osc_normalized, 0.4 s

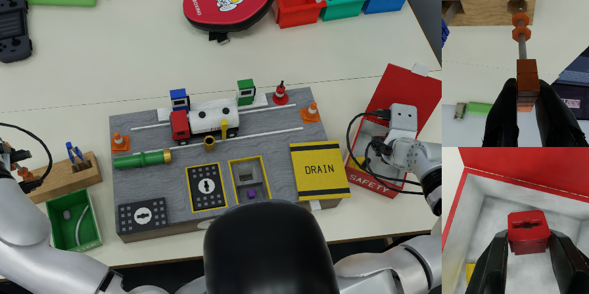R 325 -359 43, 56 -17 -81, -30 -95 0, 32. L 336 389 169, 45 11 -89, -23 97 0, 13. Camera -55 55 849, 46 -7 -88, -14 -99 0

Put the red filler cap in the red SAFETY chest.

[0.005, 0.004, 0.002, 0.000, -0.002, -0.001, 0.47, 0.005, 0.006, -0.033, -0.004, -0.003, 0.015, 1.00]
